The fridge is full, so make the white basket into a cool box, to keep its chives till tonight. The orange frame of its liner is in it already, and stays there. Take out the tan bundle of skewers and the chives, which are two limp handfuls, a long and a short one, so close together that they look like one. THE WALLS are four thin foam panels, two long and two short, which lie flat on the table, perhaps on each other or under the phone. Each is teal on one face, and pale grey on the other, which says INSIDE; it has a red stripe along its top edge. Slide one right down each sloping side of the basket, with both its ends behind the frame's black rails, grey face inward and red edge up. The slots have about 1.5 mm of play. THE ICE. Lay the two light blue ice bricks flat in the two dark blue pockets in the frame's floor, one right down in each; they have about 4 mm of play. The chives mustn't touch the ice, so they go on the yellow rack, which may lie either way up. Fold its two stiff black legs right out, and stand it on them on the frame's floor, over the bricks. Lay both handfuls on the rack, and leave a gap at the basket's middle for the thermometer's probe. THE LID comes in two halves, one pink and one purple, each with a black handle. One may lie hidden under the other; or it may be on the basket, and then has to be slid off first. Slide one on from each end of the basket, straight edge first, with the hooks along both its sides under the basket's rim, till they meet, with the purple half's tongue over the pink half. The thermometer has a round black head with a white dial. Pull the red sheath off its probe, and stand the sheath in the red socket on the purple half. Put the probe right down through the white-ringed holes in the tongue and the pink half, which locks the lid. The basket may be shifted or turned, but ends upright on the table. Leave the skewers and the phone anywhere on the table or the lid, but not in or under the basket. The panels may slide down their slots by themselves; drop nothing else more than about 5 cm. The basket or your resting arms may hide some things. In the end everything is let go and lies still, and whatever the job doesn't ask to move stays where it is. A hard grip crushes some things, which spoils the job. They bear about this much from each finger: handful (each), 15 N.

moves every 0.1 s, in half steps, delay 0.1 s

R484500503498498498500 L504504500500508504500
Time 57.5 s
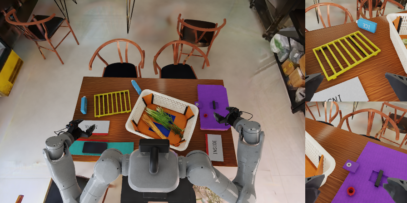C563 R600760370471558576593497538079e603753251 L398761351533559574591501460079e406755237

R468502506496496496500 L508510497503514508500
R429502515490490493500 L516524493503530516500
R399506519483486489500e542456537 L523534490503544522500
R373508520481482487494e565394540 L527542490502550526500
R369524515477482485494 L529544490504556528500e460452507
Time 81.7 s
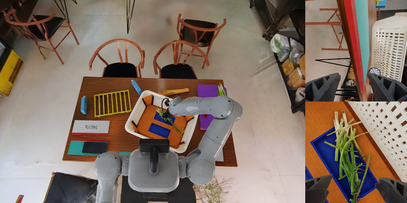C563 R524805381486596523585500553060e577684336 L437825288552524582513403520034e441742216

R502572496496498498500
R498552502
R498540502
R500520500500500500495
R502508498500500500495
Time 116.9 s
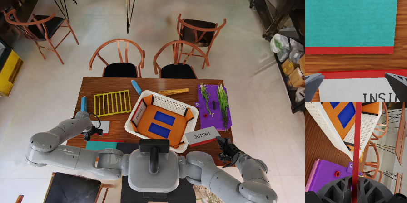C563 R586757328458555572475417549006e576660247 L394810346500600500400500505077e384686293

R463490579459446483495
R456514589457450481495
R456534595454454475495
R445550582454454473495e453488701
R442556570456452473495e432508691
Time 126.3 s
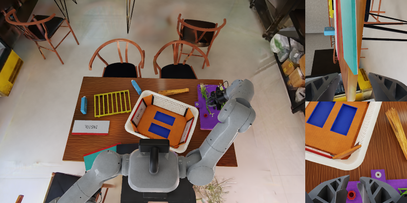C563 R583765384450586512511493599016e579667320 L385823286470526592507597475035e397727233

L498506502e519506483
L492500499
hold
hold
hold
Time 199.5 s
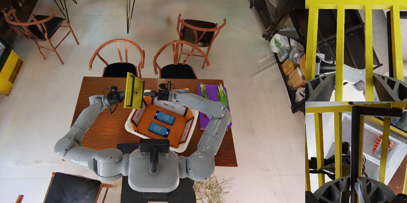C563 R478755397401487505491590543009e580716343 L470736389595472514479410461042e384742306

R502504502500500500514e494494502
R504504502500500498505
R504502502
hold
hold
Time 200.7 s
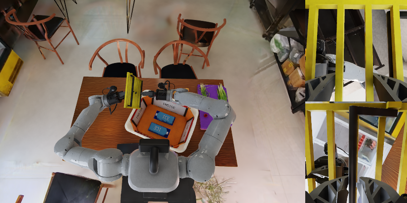C563 R475756398401507514512591540015e582707342 L469737390595473516481410461042e384742306

R525528508501504490500 L502496498
R533540514500504494500 L502496498
R535546520500504494500 L500494500
R532556524498504494500 L498492500
R530562526498506494500 L500488496
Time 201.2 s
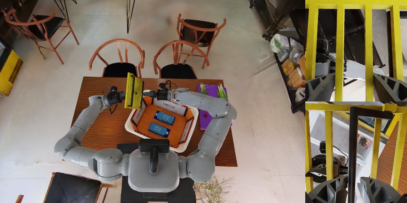C563 R479759399402510515516590541017e580703342 L470738390595474516481410461042e384742306

R519558519498504494500e475512514 L500488496
R507542510e471506516 L500494498
R500524504 L498504504
R500512502 L498504504
R500508500500500498518 L498504502
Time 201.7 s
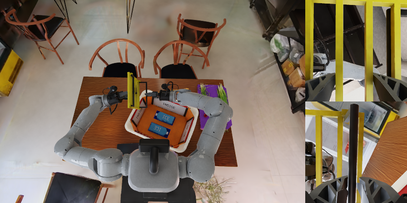C563 R482768403402513517519590540015e577706344 L470736389595471514479410461042e384742306

R500508500500500498518 L498504502
R500504500500500500509 L500506502
L500506502
L500504502
hold
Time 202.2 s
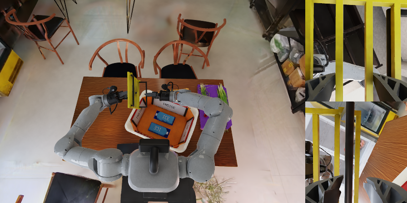C563 R482769403402514517520590540032e577706344 L470736389595472515479410461042e384742306

R512496497
R522494495
R548484491
R567476484
R538438473501498510500
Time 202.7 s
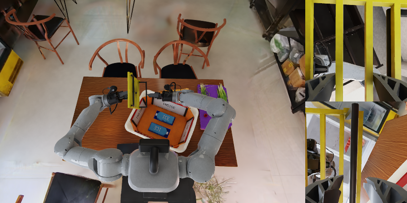C563 R488767400402514516519590540032e580704342 L470736389595472515479410461042e384742306

R496406462501494518500e522458475
R473388456503490522500e515458477
R473390456503490520500
R473390458503490522494
R471388456503490522494
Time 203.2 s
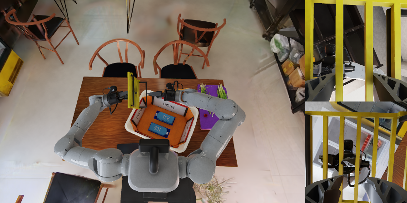C563 R487745390400498510503591542031e586695336 L470736389595472515479410461042e384742306

R458408465501494518495
R442424474503494514500e500496498
R447458483502496506500e494506506
R460482495
R480496499
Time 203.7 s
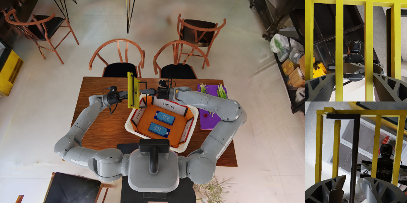C563 R476727384401487505491590544025e587693334 L470736389595472515479410461042e384742306

R492498499
hold
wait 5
R486496501498492502500
R472494502496484504500
R464494500496482504500
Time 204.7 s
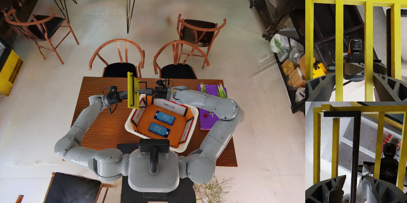C563 R472726384401486501488590542025e584693336 L470736389595472515479410461042e384742306

R464496500498482504500
R476498500500488502493
R486502501500496500493
R496500500500500500479
R498500498500500500482
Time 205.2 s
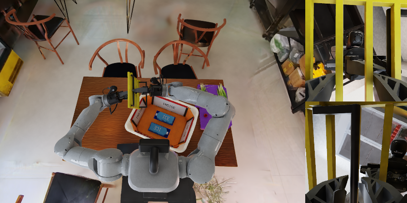C563 R466725384402484492482590539014e577695341 L470736389595472515479410461042e384742306

R500500498500500500492
R500500498500500500492
R500500498500500500492
R504498498499504488492
R510498497500510476492
R516494497502514464492e541448453
R522494497501518458492e543444445
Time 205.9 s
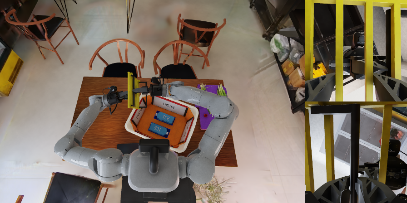C563 R467725384400496497495592539010e579690337 L470737390595472515480410461042e384742306

R522486495503518458492
R522484493503518456492
R518484493502516462492
R516484495502512470492e514470461
R508488497503506484492e515494483
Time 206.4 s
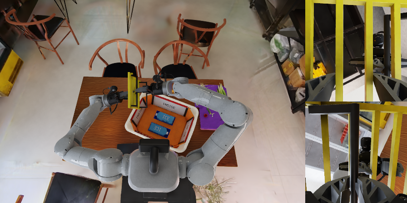C563 R472724384407533513536586537010e585675325 L470736389595472514479410461042e384742306

R502490498
R502494500500500502514 L498502502
R502494500500500502505
hold
hold
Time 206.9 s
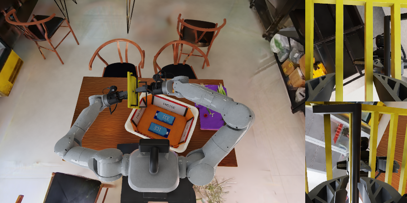C563 R472723383408537515540584537016e586675323 L470736390595472515479410461042e384742306

hold
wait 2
R490500501499492516500
R482500499500486534500
R482500497496484538500 L502506498
R486494495496484536500 L502506498
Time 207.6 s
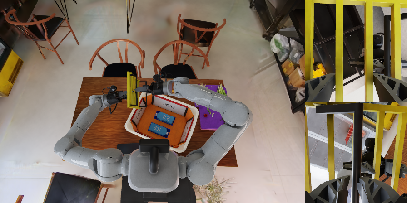C563 R471723383403523509524588540015e587680326 L470736390595471515479411460042e384742306

R499482492497492520500e517546515 L502506500
R509474487498498506500e528522492 L502506500
R511458483
R507454482 L498504500
R501448478502498506500 L498506502
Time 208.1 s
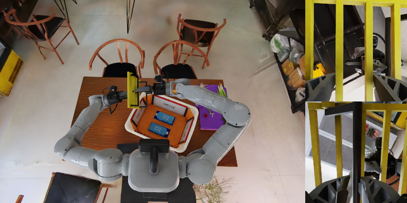C563 R473720382401513505514591539015e591688328 L470735389595471514478411460042e384742306

R494446476502498506500 L500506502
R491452479 L500506502
R493464482e510504493
R495480492e508510499
R498488496
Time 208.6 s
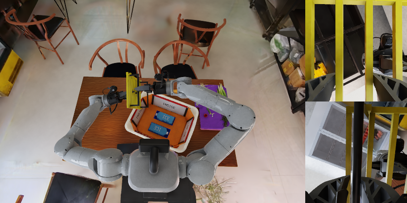C563 R472711378401512504512591540015e593686325 L470737389595472515480410461042e384742306

R498494498498498502518
R498494498498498502518
R500498500500500500509
L500496498
L500496498
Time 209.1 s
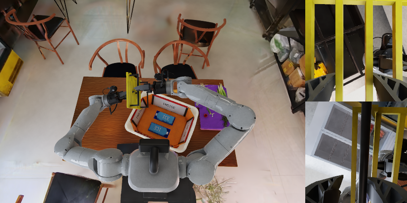C563 R472710378401511504511591540032e594686324 L470737390595472515480410461042e384742306

L500496498
R510500501
R522500501
R542500501
R556500500
R548500503
R534500504e521520485
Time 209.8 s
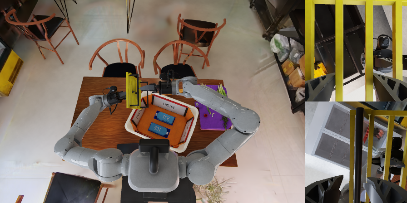C563 R480710377401511503511591540032e598688321 L470737389595472515480410461042e384742306

R516500501e512514493
R506498502
hold
hold
R514508503500502498500
R526516506500504494500
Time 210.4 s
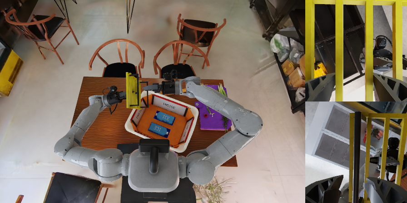C563 R484710378401511504511591540032e601690319 L470737389595472515479410461042e384742306

R557534512499508488500
R583548517501512482500
R604556521501516478505 L514508501501498508490
R608558521501516478505 L528514500501498516490
R610558523500518476505 L560526496500500536490
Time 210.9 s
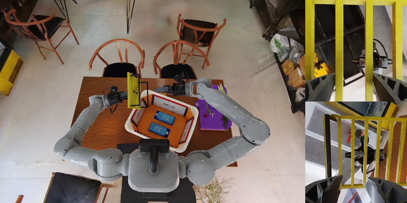C563 R502721381404526512529588538035e608694310 L472738390596476516484410461042e384742306

R612560525498518476500 L586540494497500550490
R612556525500516476500 L599542482498502558490
R612558525498516474500 L605546475500502564490
R612558525498516474505 L600544465500504566490
R612560525498514472505 L596544462500504566490
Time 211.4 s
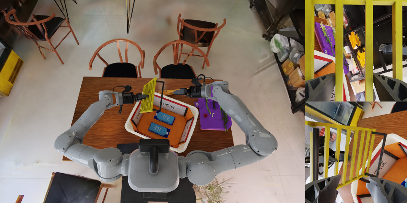C563 R531738387416548525554578531040e614700300 L493751388595527517531412464042e386738313

R612560525496514472505 L583548459502504568490
R612558525496516472500 L575550455502506568490
R614560523496516470500e499490492 L561548454504508568490
R612562521496514470500e496482500 L549548457506506568490
R612560523494512468505 L534546464508504568490
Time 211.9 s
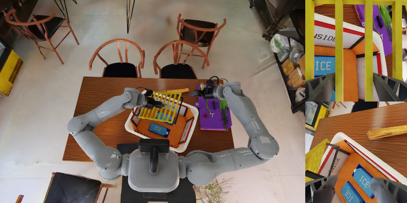C563 R560754393435569532576561521045e616702296 L511765377562577516576446463042e401733335

R612560523494512468505 L524546464508504568490
R612562521494512468505 L512552475508502564490
R611566519492512468500 L507556480508502558490
R611566519490512469500e477466540 L500574494504502532490e560470522
R611568519490512467500e471464548 L498588502503502510490e514496505
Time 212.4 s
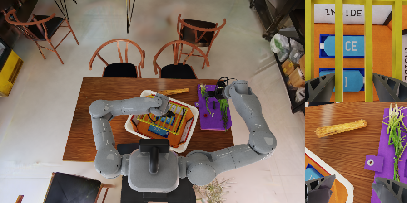C563 R589770399461586534592538509052e613699301 L516779369516597519591493460042e427724352

R617566516490512463505 L487594509502498506490
R615566517490510465505 L492592503
R607564513488510467506 L494568500
R599560514488510469500e464504564 L496546498e508490503
R569544510493506478500e469502550 L498522502e508468505
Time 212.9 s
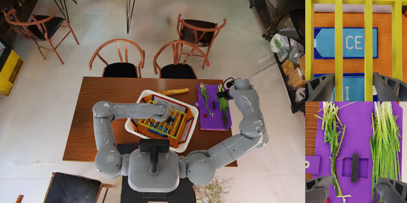C563 R617785404492595529600509498059e607695313 L516799369513597520591496460042e429727352

R546530501495504484500 L493506508
R522516499497502492500 L497500508
R506506500 L498500504
L498500504
L498500504
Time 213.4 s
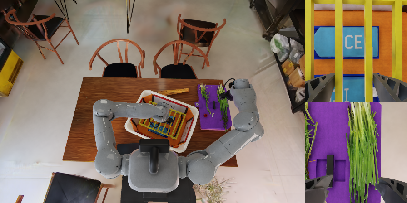C563 R625790405501596526600500495060e603696320 L516800369513597520591496460042e430724352

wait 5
L500512500
L500522500
L500534494496498500490
L502538494e506504502
L502530496e504498502
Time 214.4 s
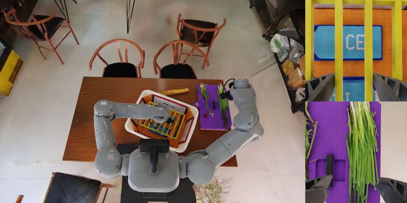C563 R625790405501596526600500495060e603696320 L515805370512597520592497460042e430725352

L498520500
L500510502500500498514
L500504498500500498514
L500502498500500500510
L500502496
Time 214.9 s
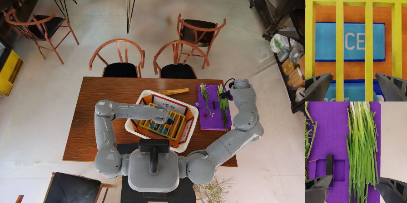C563 R625790405501596526600500495060e603696320 L515808370512597520592497460054e431725352

L500502496
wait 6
R500514502 L498486498
R500528504500502500500 L496474494
R500560506498506502500 L500432500
R501584512498508502500 L500400504
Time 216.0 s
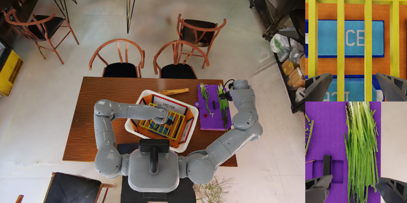C563 R625795406502596527600500494060e602699322 L514805368511598519592497460055e429723352

R501584508498506500500 L465400512508514495500
R501570508 L424418509514526495500
R499550510e478532531 L396436503514530495500
R499538508e478524527 L394444497514534495500
R504520502 L388450499516532495500
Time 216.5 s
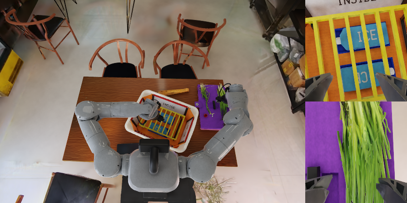C563 R625811409502596527600501491060e598708329 L498785369518596523583498444055e409714342

R504508498 L390450497516532495500
L388452497514532495500
L388452497514532495500
L384450498514530497500
L367446495516536499500e449456331
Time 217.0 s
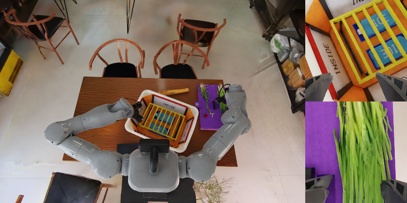C563 R626813409502597526600500491060e597710331 L472774369529591529563504423055e383711314

Re491494509 L345438492516540497500e451544325
Re489492509 L333434485516546495500e466680346
R502496500 L324430477516554493500e483710367
R498498502 L304432471514558495500e497700386
L277442464512558503500e506668403
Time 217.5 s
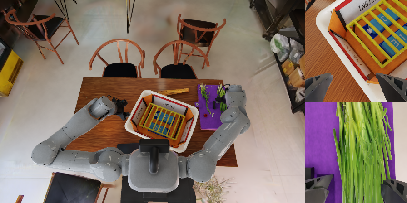C563 R626813409502597526600500491060e596709332 L455761373541584535547513413055e376713292

L251452456511556509500e508620413
L262474451505544516500e507574427
L293494453499528518500e504534444
R498498502500500500495 L372500472499510512500e502508466
R500498500500502500495 L462498496
